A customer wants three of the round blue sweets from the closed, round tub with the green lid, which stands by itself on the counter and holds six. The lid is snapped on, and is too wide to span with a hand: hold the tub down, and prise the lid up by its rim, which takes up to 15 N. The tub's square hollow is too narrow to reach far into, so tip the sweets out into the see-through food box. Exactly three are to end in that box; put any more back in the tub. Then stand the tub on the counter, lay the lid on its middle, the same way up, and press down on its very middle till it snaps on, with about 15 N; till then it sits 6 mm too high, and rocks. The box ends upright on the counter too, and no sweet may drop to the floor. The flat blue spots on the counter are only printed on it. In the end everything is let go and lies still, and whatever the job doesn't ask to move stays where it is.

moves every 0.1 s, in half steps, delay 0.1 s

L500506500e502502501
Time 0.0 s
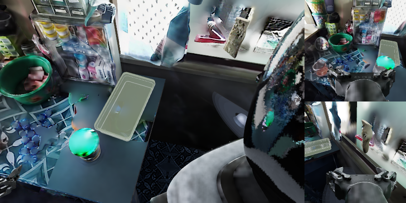C557 R614652380444559558572499570102e665614251 L397653300498563578600501502102e457617170

L496520502504500501500e504510501
L495540504509502501500e512520501
L498562503511502498500e516528502
L504578508514502498500e519536504
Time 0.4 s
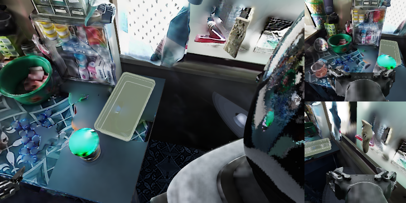C557 R614652380444559558572499570102e665614251 L397659301499559580600502500102e459620170

L515592511517502497500e522542507
L533600516518504496500e524546508
L551604522518508496500e523548509
L568598530520510497500e522548514
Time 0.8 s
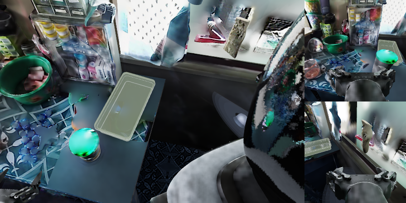C557 R614652380444559558572499570102e665614251 L403677305503549587600501496102e463628172

L581590532521510495500e524546515
L591580532521510495500e524544515
L591566532521510495500e521540515
L584548527518508496500e515532513
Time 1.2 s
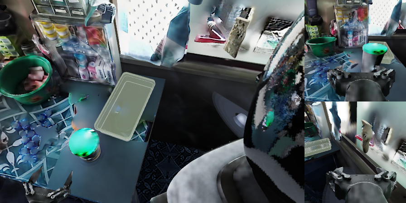C557 R614652380444559558572499570102e665614251 L420694312511535593599501488102e467637174

L566534521512506497500e512524511
L541520512507504498500e507516508
L514508505e502508504
hold
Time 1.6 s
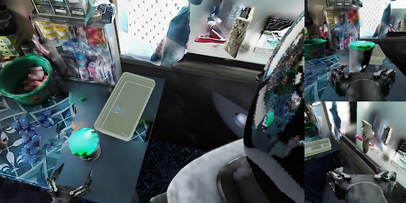C557 R614652380444559558572499570102e665614251 L432700317516527595599500484102e470641176

hold
hold
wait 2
R500500500500500500460 L507504528
R500500500500500500460 L515508558
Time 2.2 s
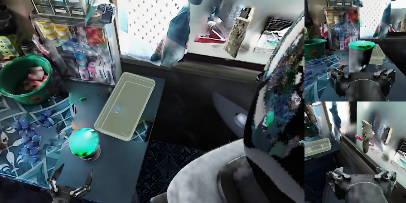C557 R614652380444559558572499570093e665613251 L432701318515527595599500485102e469643177

R500500500500500500460e506464499 L515502543
R500500500500500500460e507454498 L514498538
R501504498498500499466 L511506543
R499500502500500500478 L514504545
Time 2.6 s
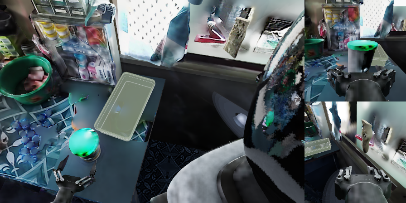C557 R614653379445560558572499569043e666610251 L434703326515527595599500485102e468647180

R499498502500500500491e504466501 L507502525
Re504460501 L506502519
L502506521
L505504521
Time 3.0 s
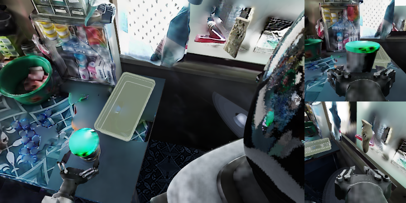C557 R614653379445560558572499569028e666607251 L436703332515527595599500484102e466651184

L503504517
L502504514
L502504511
Re500484500 L501504508
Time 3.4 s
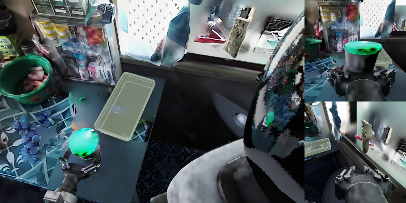C557 R614652380445560558572499569028e666605251 L437704336515526595599500484102e465653186

Re500486500 L503504510
L503504510
L501504508
L499502504498500499460
